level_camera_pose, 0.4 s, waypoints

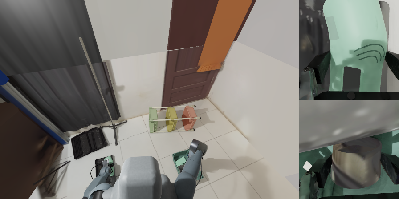R 432 1520 327, -4 94 -35, 100 1 -8, 74. L -445 1506 428, -19 87 46, 92 0 39, 81. Camera 1550, 1 72 70, 100 -1 0
R608880332496594465600501492074 L389877357481587546592500539081

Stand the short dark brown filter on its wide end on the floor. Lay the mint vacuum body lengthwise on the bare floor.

R608865332496593465600501492034 L389864357481587545592500539040
